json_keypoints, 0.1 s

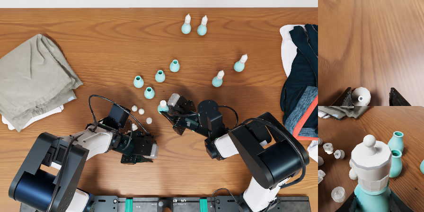R 308 5 68, 48 80 -36, 85 -52 -1, 27. L 162 51 24, -19 -71 -68, -98 18 8, 38. Camera 24 30 908, 33 -1 -94, 0 -100 1
{"right": {"points": [249.6, -90.1, 111.7, 287.8, 17.5, 68.1, 327.5, -6.8, 67.8]}, "left": {"points": [184.4, 135.6, 106.0, 133.8, 55.9, 26.5, 190.6, 45.4, 22.0]}}

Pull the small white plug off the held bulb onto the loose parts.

{"right": {"points": [249.6, -90.0, 111.8, 292.3, 15.0, 68.2, 323.4, -4.1, 68.0]}, "left": {"points": [219.8, 145.5, 146.6, 175.1, 60.8, 68.7, 232.3, 50.1, 69.1]}}
